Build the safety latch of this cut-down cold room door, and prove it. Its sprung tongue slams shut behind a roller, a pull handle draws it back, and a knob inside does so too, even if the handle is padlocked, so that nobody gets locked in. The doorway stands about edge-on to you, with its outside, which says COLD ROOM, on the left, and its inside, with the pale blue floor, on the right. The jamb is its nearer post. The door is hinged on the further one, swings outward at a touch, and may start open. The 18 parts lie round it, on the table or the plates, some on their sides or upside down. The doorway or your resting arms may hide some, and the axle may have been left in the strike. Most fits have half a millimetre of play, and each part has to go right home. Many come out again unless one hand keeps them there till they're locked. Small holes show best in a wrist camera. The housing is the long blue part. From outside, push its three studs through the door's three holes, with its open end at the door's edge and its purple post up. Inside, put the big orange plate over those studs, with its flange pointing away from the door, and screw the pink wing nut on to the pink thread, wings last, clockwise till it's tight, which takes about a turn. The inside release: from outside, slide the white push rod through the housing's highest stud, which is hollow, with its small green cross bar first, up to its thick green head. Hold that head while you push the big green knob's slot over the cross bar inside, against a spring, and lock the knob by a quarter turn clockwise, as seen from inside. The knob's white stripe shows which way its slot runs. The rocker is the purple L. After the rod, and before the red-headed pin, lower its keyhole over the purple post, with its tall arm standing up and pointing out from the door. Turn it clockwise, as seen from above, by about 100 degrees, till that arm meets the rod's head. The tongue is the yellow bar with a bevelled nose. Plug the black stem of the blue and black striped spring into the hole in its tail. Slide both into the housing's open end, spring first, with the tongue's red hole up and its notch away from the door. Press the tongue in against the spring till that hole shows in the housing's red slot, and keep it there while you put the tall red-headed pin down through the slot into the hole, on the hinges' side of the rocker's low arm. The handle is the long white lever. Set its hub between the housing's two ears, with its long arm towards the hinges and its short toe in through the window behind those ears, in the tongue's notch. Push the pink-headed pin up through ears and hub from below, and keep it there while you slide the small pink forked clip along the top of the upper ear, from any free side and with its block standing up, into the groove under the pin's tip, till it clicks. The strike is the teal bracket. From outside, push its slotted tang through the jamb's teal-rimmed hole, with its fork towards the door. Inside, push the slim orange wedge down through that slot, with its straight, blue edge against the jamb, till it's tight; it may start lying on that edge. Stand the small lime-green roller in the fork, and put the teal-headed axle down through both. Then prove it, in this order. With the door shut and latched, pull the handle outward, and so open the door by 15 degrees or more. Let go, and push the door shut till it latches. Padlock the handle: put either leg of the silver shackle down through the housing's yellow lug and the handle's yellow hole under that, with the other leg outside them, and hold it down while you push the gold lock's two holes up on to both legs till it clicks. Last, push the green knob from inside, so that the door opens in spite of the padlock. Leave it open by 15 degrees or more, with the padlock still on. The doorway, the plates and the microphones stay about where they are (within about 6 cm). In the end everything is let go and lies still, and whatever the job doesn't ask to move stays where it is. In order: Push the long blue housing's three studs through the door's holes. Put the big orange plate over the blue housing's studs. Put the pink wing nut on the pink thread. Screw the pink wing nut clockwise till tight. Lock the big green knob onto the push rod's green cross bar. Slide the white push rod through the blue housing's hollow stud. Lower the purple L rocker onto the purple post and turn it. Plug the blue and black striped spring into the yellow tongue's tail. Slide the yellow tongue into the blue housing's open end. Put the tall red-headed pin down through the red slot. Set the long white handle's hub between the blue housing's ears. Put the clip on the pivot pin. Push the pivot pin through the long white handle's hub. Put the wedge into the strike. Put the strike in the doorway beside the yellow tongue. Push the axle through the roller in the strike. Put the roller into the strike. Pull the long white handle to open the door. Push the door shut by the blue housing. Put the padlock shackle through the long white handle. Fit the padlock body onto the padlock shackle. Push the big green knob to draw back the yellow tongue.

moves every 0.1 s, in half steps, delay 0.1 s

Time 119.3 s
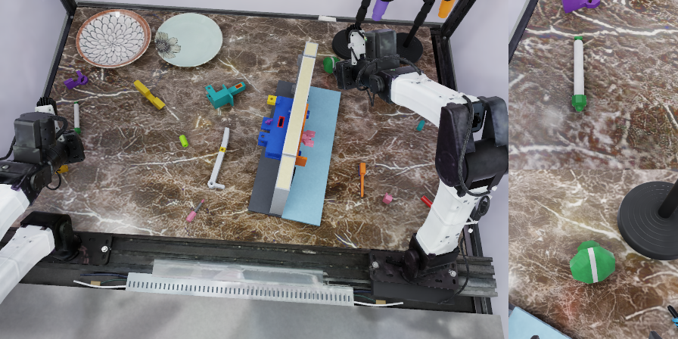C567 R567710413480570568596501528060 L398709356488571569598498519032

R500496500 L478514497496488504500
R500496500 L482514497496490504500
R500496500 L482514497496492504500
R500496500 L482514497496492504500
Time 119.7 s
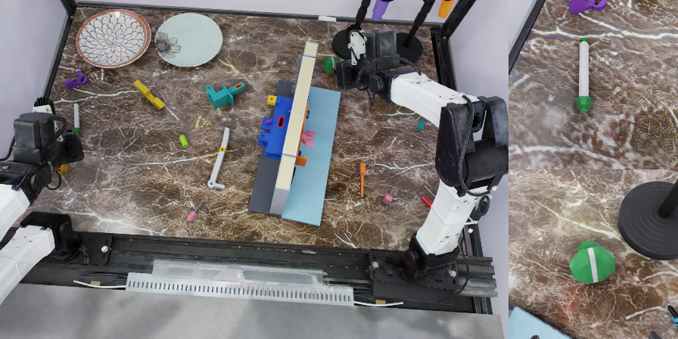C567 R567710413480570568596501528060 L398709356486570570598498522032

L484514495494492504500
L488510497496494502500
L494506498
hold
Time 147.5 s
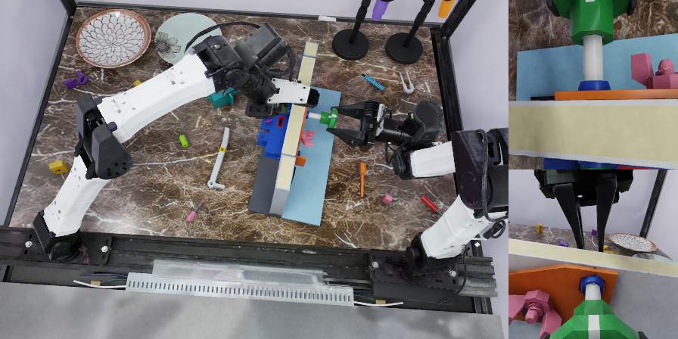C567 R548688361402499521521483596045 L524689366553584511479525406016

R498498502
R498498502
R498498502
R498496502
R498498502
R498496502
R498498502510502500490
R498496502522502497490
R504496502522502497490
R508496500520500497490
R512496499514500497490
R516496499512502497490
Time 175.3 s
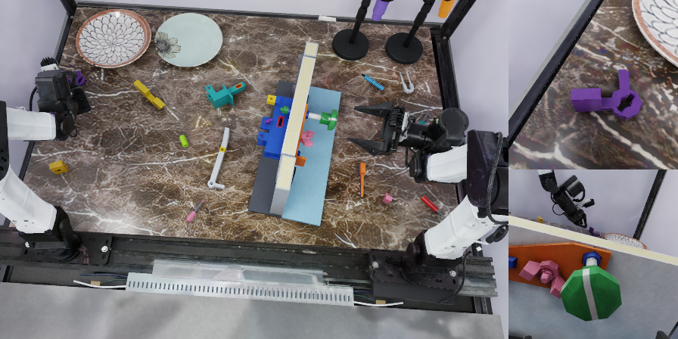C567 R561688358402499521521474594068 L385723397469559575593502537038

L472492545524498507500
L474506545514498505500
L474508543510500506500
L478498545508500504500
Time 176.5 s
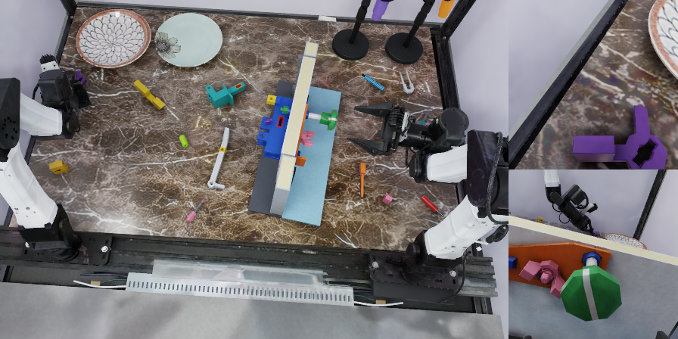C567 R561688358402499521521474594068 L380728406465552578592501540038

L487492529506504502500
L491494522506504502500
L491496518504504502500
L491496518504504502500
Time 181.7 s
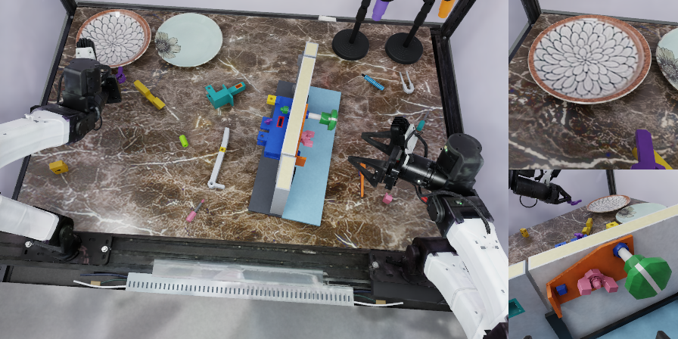C567 R559681340414518548551522583068 L415702396488552584599501514023

R491502486468506496500 L553452483502510498490
R484492495472504495500 L549450482502508498490
R474490503474500495500 L551454479500508498490
R462482508472496493500 L567448475500512498490
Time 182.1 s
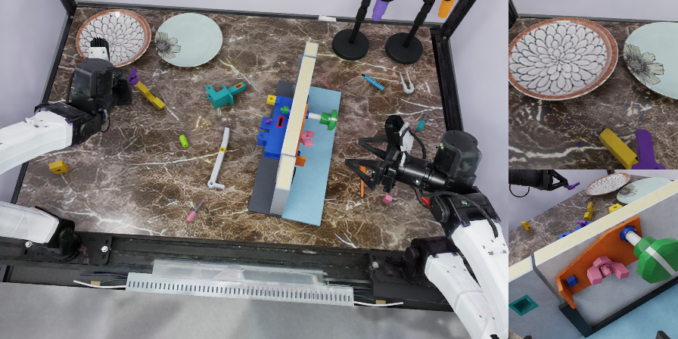C567 R557681338415527546553532579068 L425697393495553585600501506023

R473484513480498495500 L553452481502510498490
R465484522480498493500 L549452482502508498490
R455484528478498491500 L549452478500508500490
R440476535475494489500 L565446473500512500490
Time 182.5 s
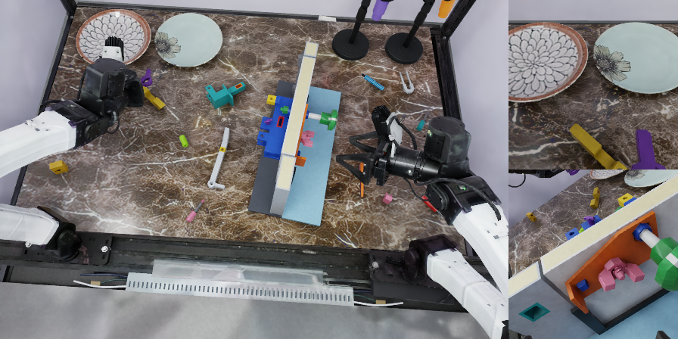C567 R552680339415535540552539576068 L435693390502553585600501497023

R456480532482498493500 L553450479502508498490
R479490523490502496500 L547450480502506498490
R496494508496504500500 L547452478500506498490
R496488504 L563446473500510498490
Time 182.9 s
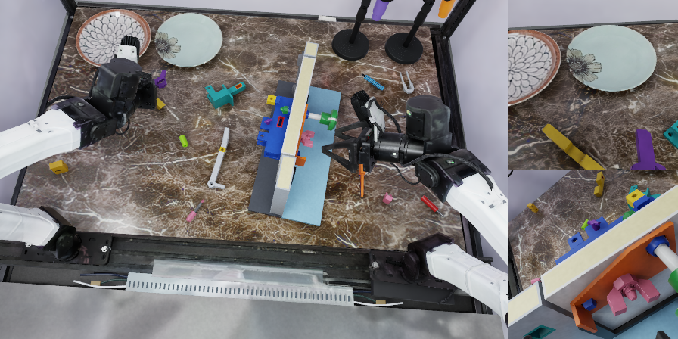C567 R545679343416543533551544574068 L445688386508553584599501490023

R496486504 L551454479500508498490
R496486504 L549462480500506500490
R496486504 L549470478498504502490
R496486502 L563466473498506504490
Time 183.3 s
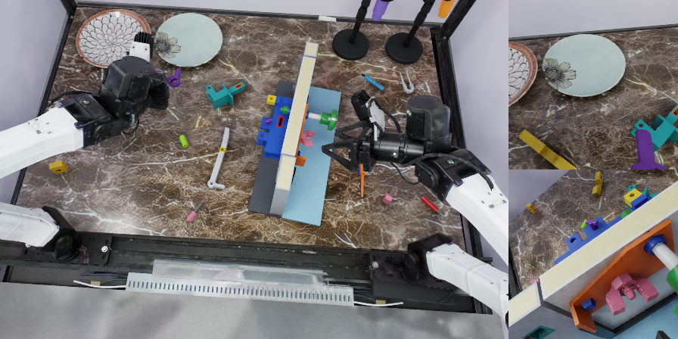C567 R546679343416543534552544573068 L455681382515552584598500483023

R496488502 L577462468498510502490
R496494500 L575464470500508502490
L565472473498506502490
L567478473498506502490
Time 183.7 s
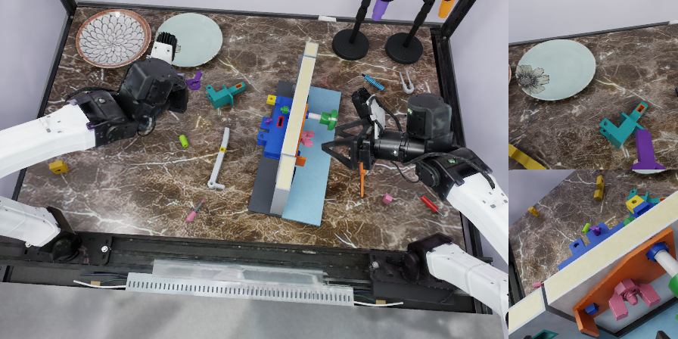C567 R545677343416542534552544573068 L468676378522552583597500475023

L569480473498506502490
L565480475500504502490
L569486473500504502490
L571490472502504502490
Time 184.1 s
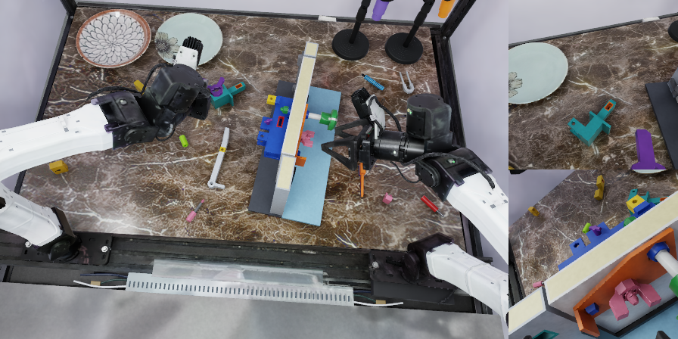C567 R545677343416542534552544573068 L481674373527552581595500468023

L567490475502504500490
L569494475502504500490
L569496477502504500490
L561496481
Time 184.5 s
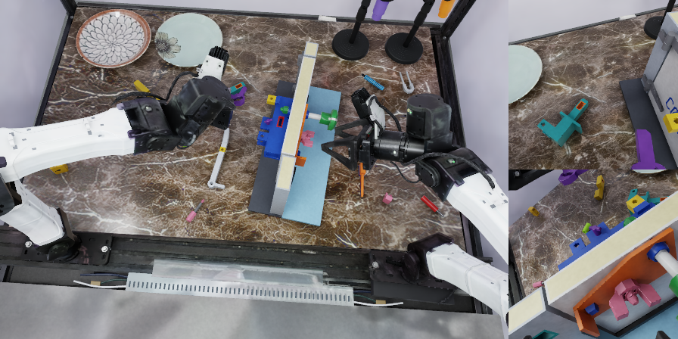C567 R545677343416542534552544573068 L493675368531552579593501463023

L555498481502500500490
L547498484502498498490
L543496486502498498490
L541498488502498498490
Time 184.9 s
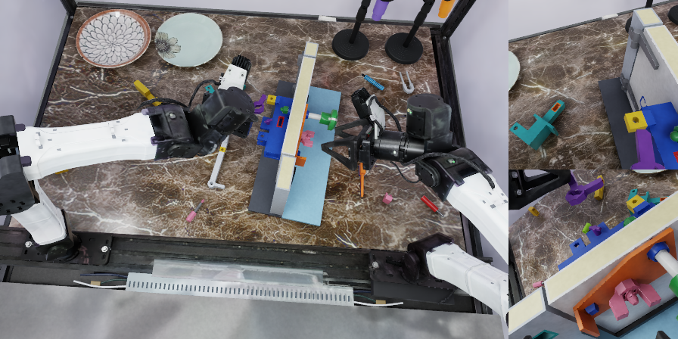C567 R545677343416542534552544573068 L503676365534552578592501460023

L526494493
L516502497
L508506500502496498490
L508506500
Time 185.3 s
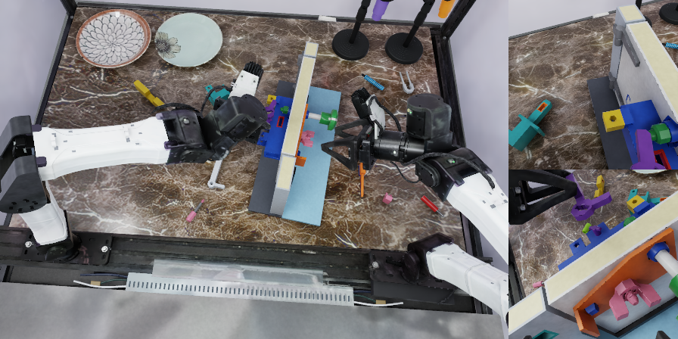C567 R545677343416542534552544573068 L508678363535552578591501459023

L506508500
L502512500
L498518500
L496522500502498502490
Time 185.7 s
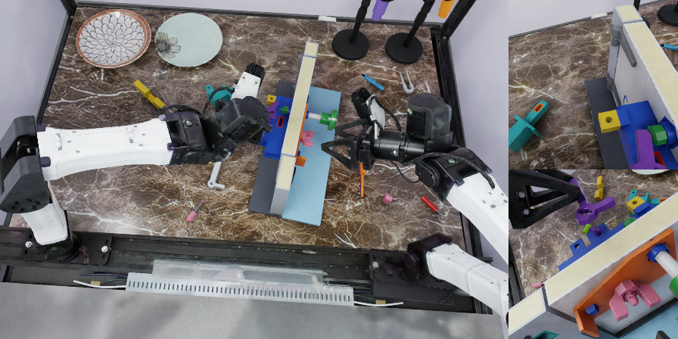C567 R545677343416542534552544573068 L509679363535551578591500459023

L496522500
L498516500
L498512500
L498506500
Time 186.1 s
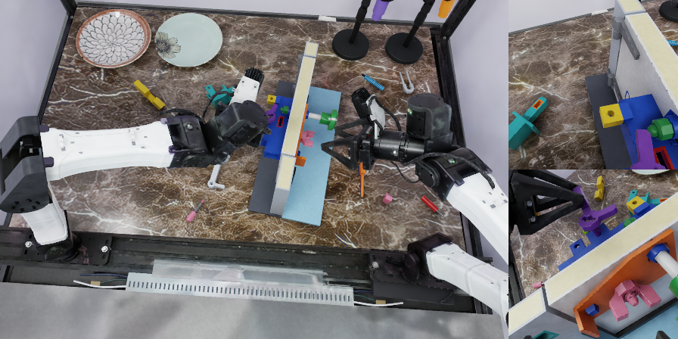C567 R545677343416542534552544573068 L509682363535551578591500459023

L498506500
L498506500
L498506500
L498506500
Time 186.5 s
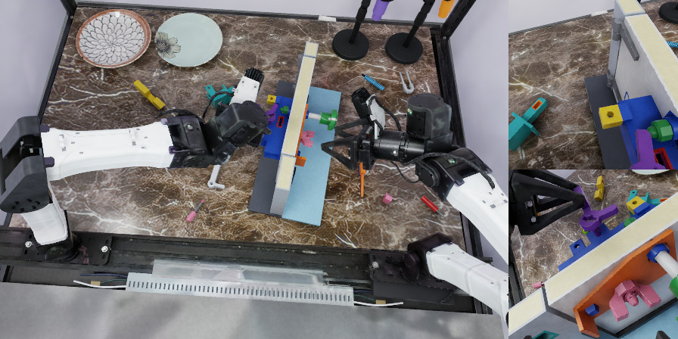C567 R545677343416542534552544573068 L509682363535551578591500459023

L498506500
L498504500
hold
hold
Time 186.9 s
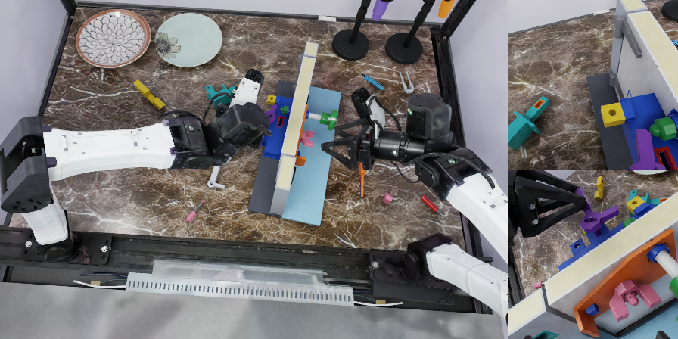C567 R545677343416542534552544573068 L508683363534551579592501460023

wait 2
L500496500502502500490
L502494498504504500490
L500496498
L498498498
L498498500
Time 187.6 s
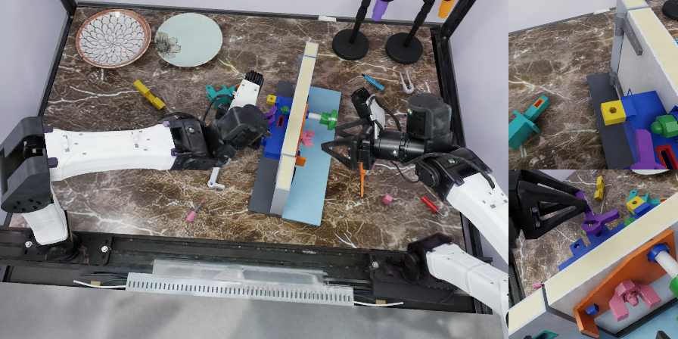C567 R545677343416542534552544573068 L508684363534551579591501460023

L496498502502502500490
L498492502
L498490502
L498490502
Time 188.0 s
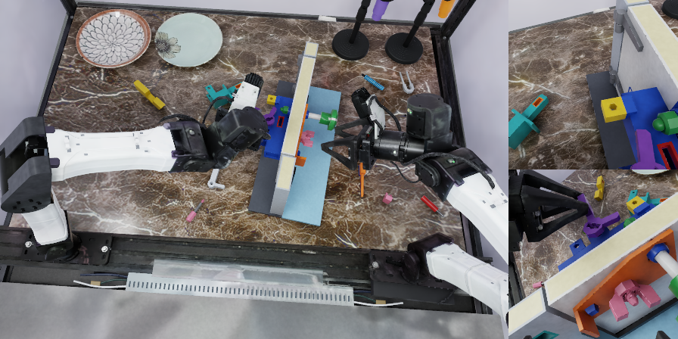C567 R545677343416542534552544573068 L508685362534551579591501459023

L498490502
L498490502
L498490502
L498490502
L498492500
L498492500
L498492500
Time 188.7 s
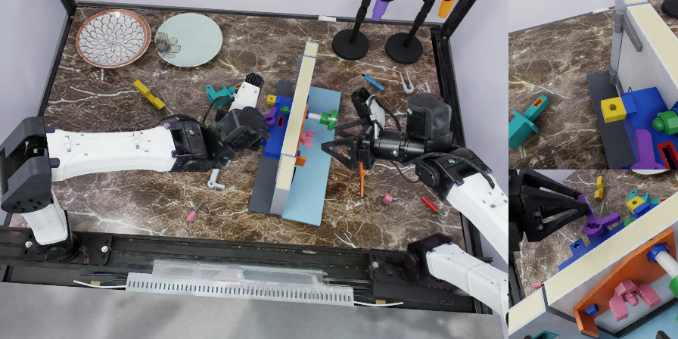C567 R545677343416542534552544573068 L508685362535550579591502459023

L498492500
L500492498
L500492498
L500494498
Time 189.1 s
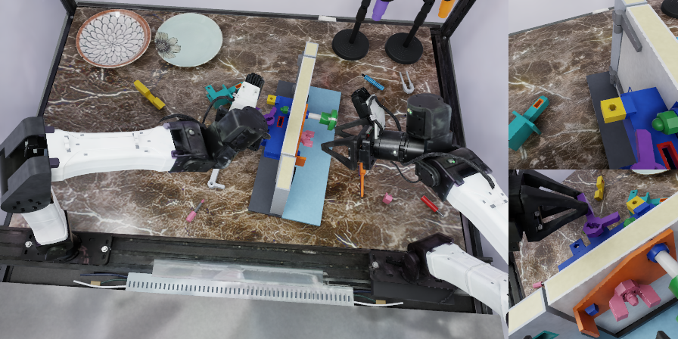C567 R545677343416542534552544573068 L508685362535550579591503459023

L500496498
hold
hold
hold
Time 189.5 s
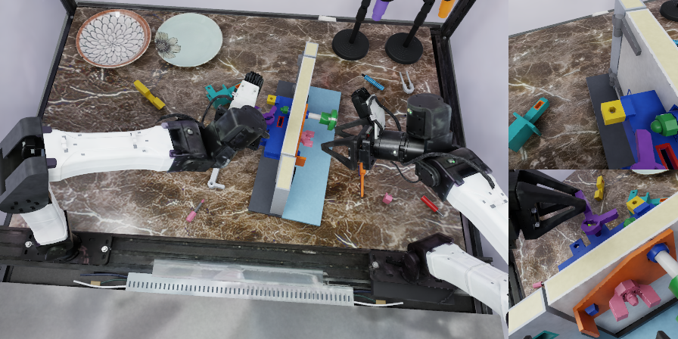C567 R545677343416542534552544573068 L508684362535550579591502459023

hold
L500504500
L502506500
L502508500
L502512500
L502514500
L500518500
L502514500
L500512500
L500510500
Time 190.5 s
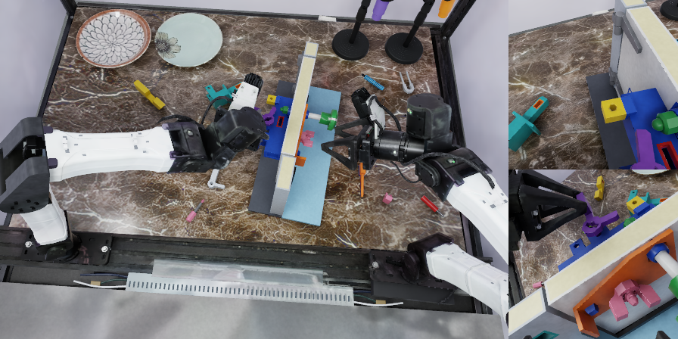C567 R545677343416542534552544573068 L508685362535550579591502459023

L500510500
L500510498
L502510498
L502510498
L500508500
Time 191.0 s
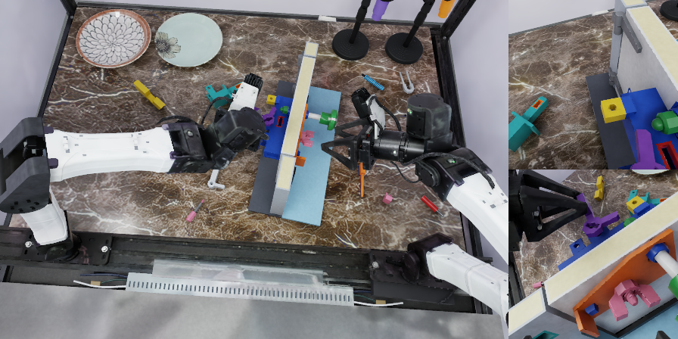C567 R545677343416542534552544573068 L508685362535549579591501459023

L500508500
L500508500
L500508498
L500508498
L500506500
L500506500
L500506500
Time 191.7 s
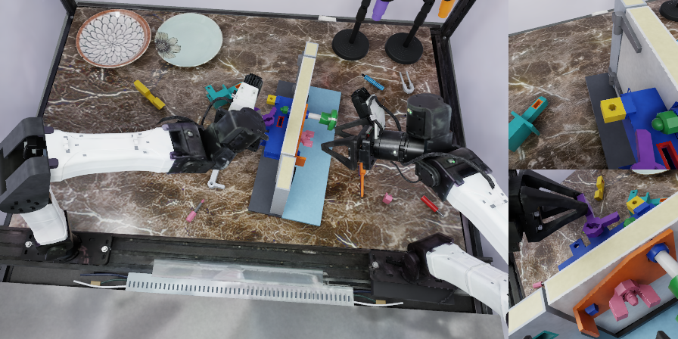C567 R545677343416542534552544573068 L508685362536549579591501458023

L500506498
L500506498
L500506500
L500506500
L500506500
L502510498498498502490
L504512498
L506516498
L504520498
L504518500
L502512500
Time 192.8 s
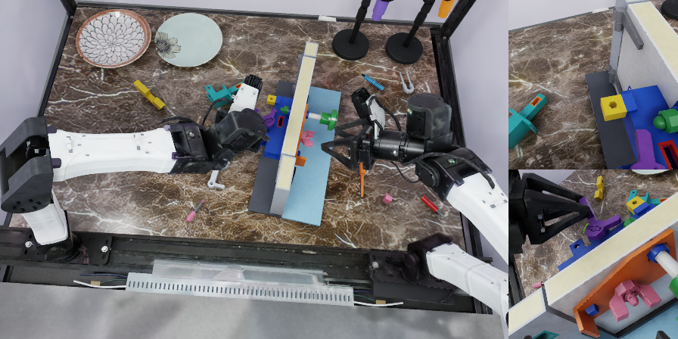C567 R545677343416542534552544573068 L508686362535550579591500459023

L502510500
L502508500
L502506500
L502506500
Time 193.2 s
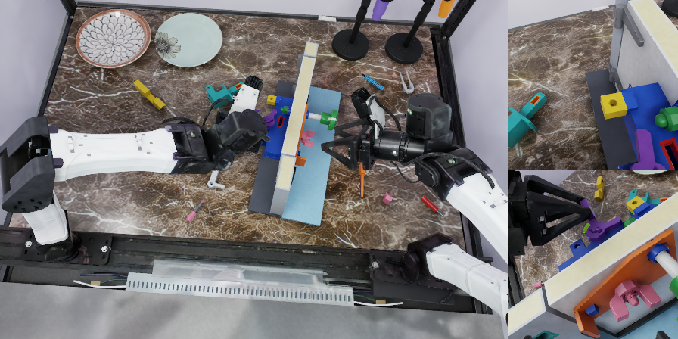C567 R545677343416542534552544573068 L508687362535550579591501459023

hold
hold
hold
hold
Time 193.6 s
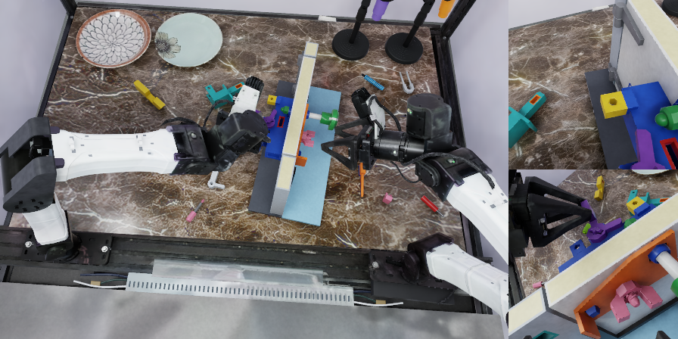C567 R545677343416542534552544573068 L509687362535550579591501459023

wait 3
L504498500500504502490
L508492496498508502490
L506492506500522502490
L505490516502534502490
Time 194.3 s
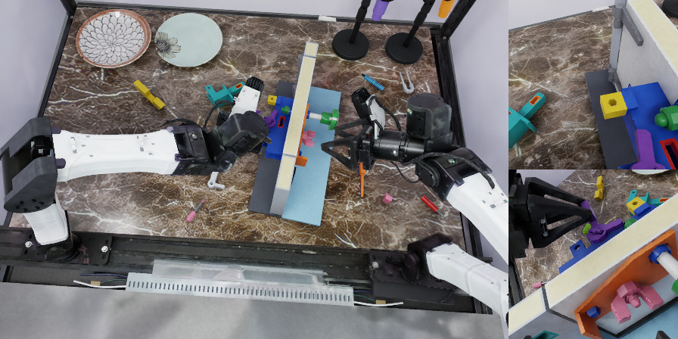C567 R545677343416542534552544573068 L509687362535550580591501459023

L509490514502548500490
L511492513500556500490
L511492513502560500490
L512492509504560500490
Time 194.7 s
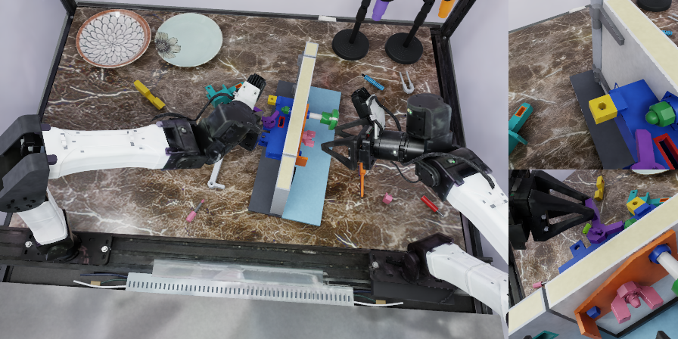C567 R545677343416542534552544573068 L510687363548551571582502443023

L512494507504560500490
L514494505504560500490
L514496505504560500490
L514498505504560498490
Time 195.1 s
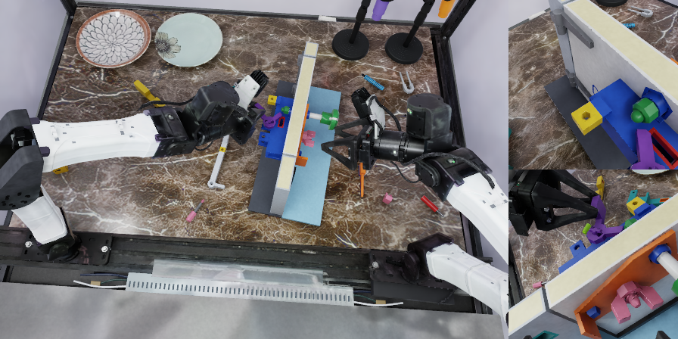C567 R545677343416542534552544573068 L511687365564552557566501425023

L514498503506560498490
L516498501506558498490
L516498499506558500490
L516500497504558500490
